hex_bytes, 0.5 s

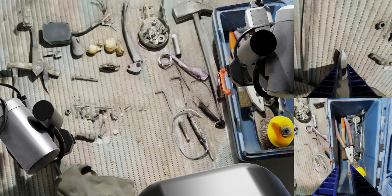R 210 895 224, 0 98 20, 99 -3 14, 27. L -208 1064 79, -1 100 -1, 89 2 45, 22. Camera 1081, 0 98 20, 100 0 0

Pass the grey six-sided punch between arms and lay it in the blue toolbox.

8047FF8027FE800801BB190587A5B679A7E281AFFF
